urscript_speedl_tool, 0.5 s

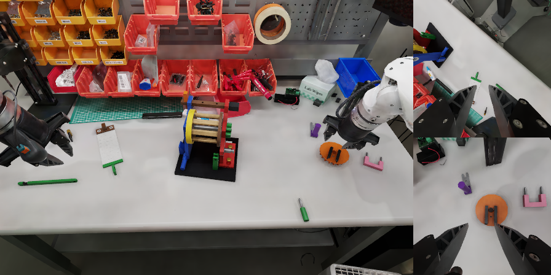R 400 581 496, 1 95 30, 87 14 -47, 50. L -333 454 351, 17 96 21, -74 26 -61, 22. Camera 672, 0 74 67, 100 0 0

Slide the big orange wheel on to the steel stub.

speedl(in_tool([0.016, 0.027, 0.011, -0.18, -0.01, 0.01]), a=5) # right
rq_move(100) # right
speedl(in_tool([0.000, 0.000, 0.000, 0.00, 0.00, 0.00]), a=5) # left
rq_move(185) # left
